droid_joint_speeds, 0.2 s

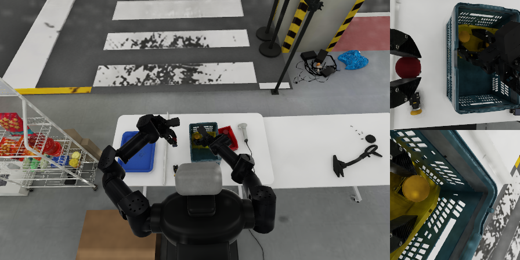R joints -50 -4 61 -37 -36 27 5, 624 -13 56, 55 34 -76, 59 -80 7, 64. L joints -69 42 -73 -89 8 42 -69, 518 147 251, 0 -34 -94, -100 -1 0, 33. Camera -107 9 1489, 49 0 -87, -4 -100 -2

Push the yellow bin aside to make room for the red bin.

[0.01, -0.03, -0.01, -0.08, -0.01, 0.03, -0.01, 0.31, 0.00, 0.00, 0.00, 0.00, 0.00, 0.00, 0.00, 0.84]
